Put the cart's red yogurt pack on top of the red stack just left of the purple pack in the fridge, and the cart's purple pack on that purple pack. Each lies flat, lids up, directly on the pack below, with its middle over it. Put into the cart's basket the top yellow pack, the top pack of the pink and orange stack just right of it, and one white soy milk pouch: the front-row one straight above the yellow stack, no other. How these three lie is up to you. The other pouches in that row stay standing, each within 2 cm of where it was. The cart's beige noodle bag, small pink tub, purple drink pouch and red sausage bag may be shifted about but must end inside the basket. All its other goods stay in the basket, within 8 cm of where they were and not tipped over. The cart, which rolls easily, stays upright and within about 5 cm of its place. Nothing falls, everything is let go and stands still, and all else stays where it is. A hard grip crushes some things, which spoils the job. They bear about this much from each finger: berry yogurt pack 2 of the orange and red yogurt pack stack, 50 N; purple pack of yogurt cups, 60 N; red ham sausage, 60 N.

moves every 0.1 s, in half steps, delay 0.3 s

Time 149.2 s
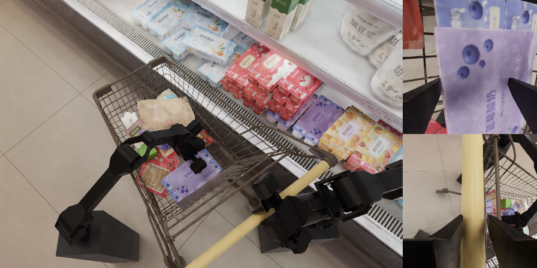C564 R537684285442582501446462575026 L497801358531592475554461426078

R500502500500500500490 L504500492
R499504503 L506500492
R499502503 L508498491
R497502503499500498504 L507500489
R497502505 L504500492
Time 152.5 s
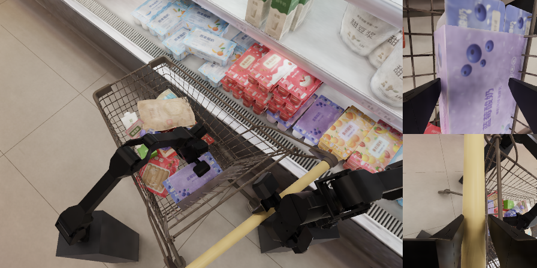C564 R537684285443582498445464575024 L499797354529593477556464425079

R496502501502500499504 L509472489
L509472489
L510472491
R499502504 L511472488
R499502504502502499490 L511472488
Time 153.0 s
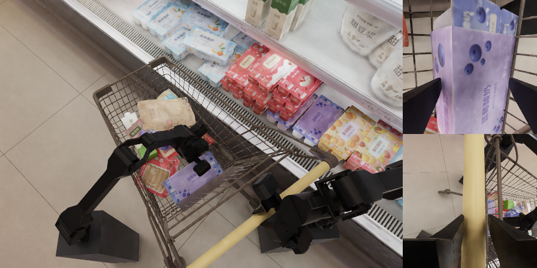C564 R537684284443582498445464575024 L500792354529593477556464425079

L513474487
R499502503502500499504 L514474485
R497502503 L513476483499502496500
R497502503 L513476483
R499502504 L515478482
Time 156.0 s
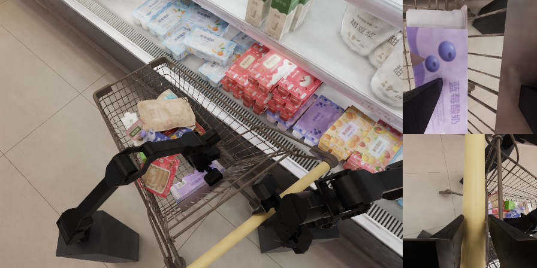C564 R537684284443582497444464575024 L511778339531591473554460426078

hold
hold
R499502503502502499490
R499502503502502499504
L489498506
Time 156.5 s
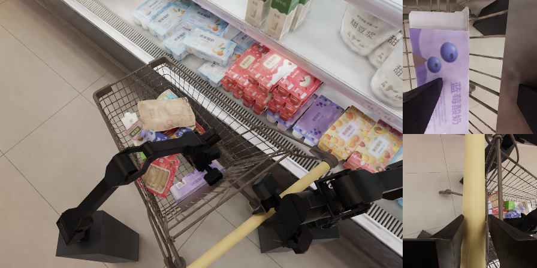C564 R537684284443582497444464575024 L510778339531591474554460426078

L479492513503500501500
L474490517505500503500
R499502503502500499490 L476490516505500503500
L478490516506500504500
R499502503500502500504 L485494511
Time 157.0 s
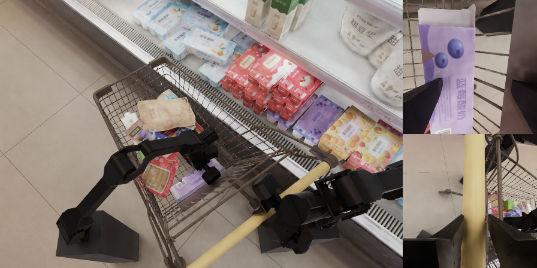C564 R537684284443582498444464575024 L508777341531592475555461426078

R499502503500502500540 L485500511503500503508
R499502503502502499540 L479508513505500503508
R499500503502500499540 L475510513505500503500
R501498502501500502523 L475510514505500503500
R500498500499500503507 L475510514506500504500
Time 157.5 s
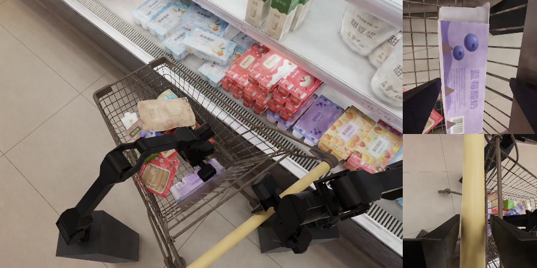C564 R537685285444583499445464575046 L503776344528593478556466424085

L475510514506500504500
L477508514506500504500
L488504508
L497500503
R506492500
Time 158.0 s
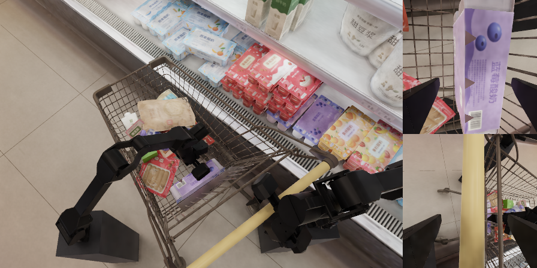C564 R537685285443582499445463575080 L497779348525595483557471423086

R511484501
R513482500
R513484500
R511484501
R509486501
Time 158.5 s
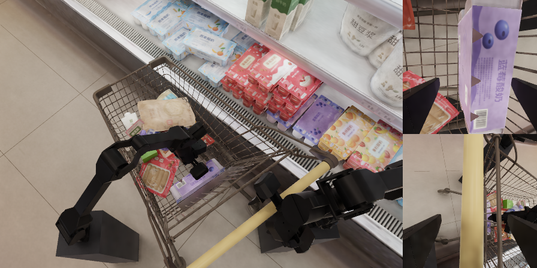C564 R538683285443582499445463575080 L495779349524596484557473423086

R506490500
R506492500
R506492500
R506492500
R504492501
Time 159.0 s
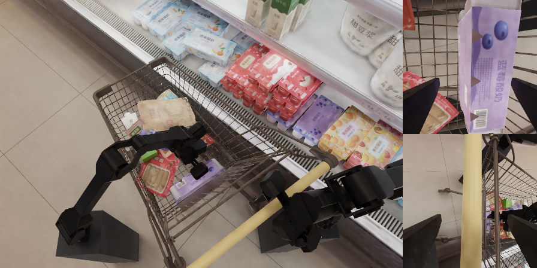C564 R541679285443582499445463575080 L496779349524596484557473423086

R504492501
R504492501
R506492500
R506492500
R504494501
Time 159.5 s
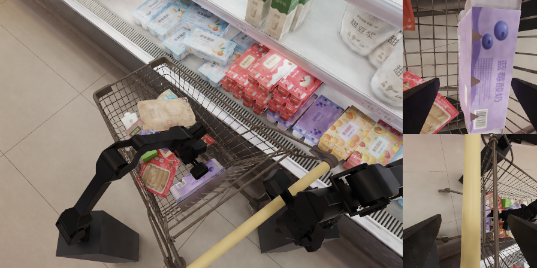C564 R542677285443582499445463575080 L496779349524596484557473423086

R504492501
R504492501
R504492501
R504494501
R502496499
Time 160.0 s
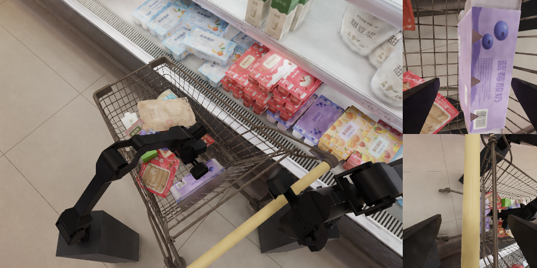C564 R543675285443582499445463575080 L496779349524596484557473423086

hold
hold
hold
hold
hold
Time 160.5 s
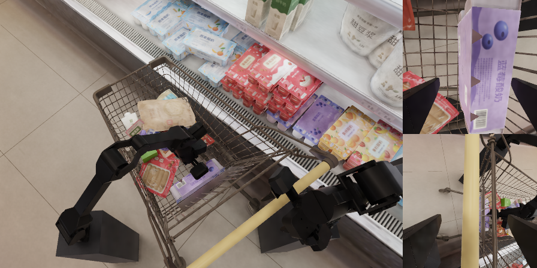C564 R544674285443582499445463575080 L496779349524596484557473423086

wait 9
L506506494503500501500
L514512485506502504500
L517516482508502506500
L519516481508500506500
L517516482508500506500
L513512487506502504500
L508516493
L506524498
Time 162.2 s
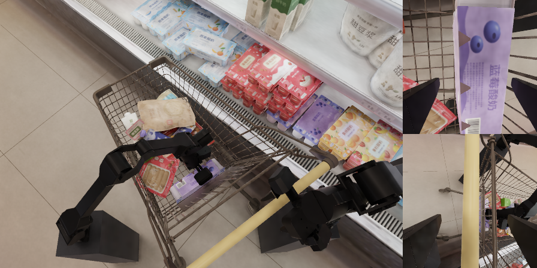C564 R544674285443582499445463575080 L499782345521597489557479420086

L508530497
L508530497
L507530496
L506526498
L495514510500498500470
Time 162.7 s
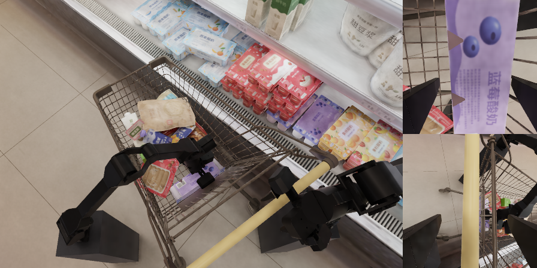C564 R544674285443582499445463575080 L501788343519598490556481419086

L487500519502498499470
L488498515500500500484
L494498506500500500460
L499498504502500499460
L500500500500500500460
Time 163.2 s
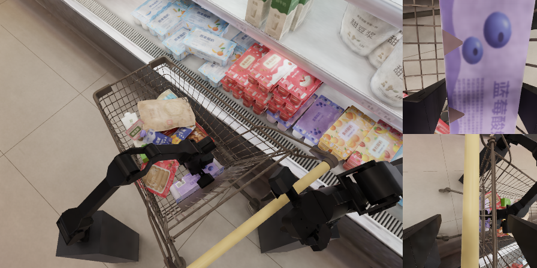C564 R544674285443582499445463575080 L501791344520598490557480420063

hold
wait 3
L496454506
L493408511
L492380513
L495374510
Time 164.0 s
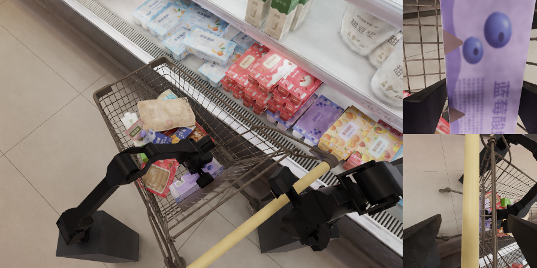C564 R544674285443582499445463575080 L500791345519598490556481420062

L494380513
L491380511
L496426508
L503470501
hold
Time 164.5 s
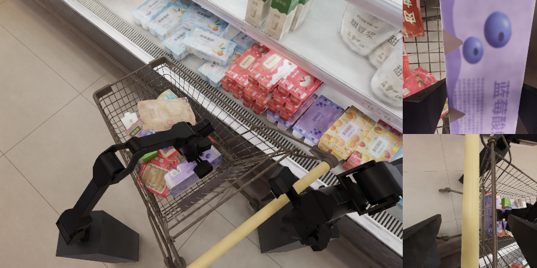C564 R544674285443582499445463575080 L498764348518598490557481420062

hold
L502496499
L502496499
hold
L502496499
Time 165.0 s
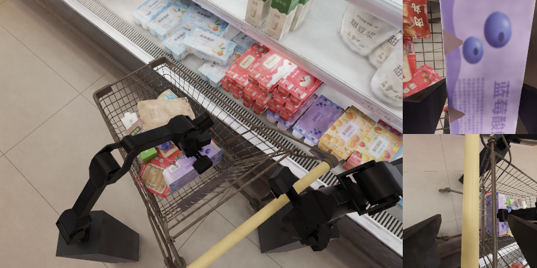C564 R544674285443582499445463575080 L497758349518598490557481420062

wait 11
L501482504503494497490
L503428508510480491490
L500368513517460480490
L491326511520448470490
L480320502516446465490
L475346496512454467490
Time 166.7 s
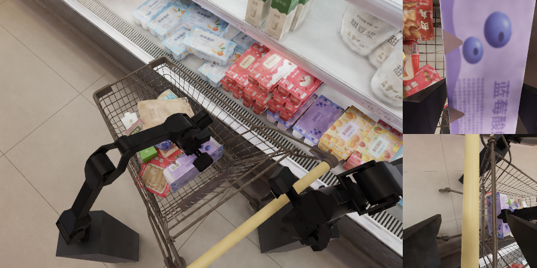C564 R544674285443582499445463575080 L498748350523597496563482424062

L479400494507470477490
L489460499503488491490
L498494501
hold
hold
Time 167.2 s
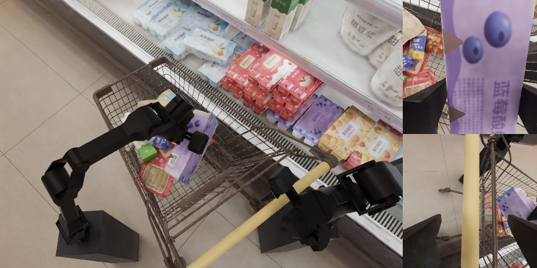C564 R544674285443582499445463575080 L495713350543588519581472449062

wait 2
L504498505501496497490
L513488513501490491490
L525476523502484480490
L536462532503476470490
L545448540504470461490
